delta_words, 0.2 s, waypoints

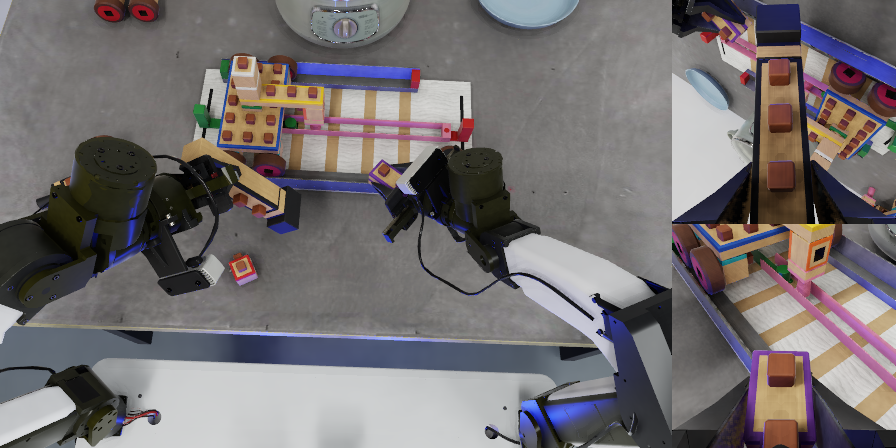R 67 717 342, -65 52 55, 64 -1 77, 31. L -134 550 266, 44 65 62, -82 58 -2, 31. Camera 795, -1 94 35, 100 1 0

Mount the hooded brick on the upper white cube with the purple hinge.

R left 52 down 15 near 43 ccw 20 close 31 L right 0 tipaway 0 close 31
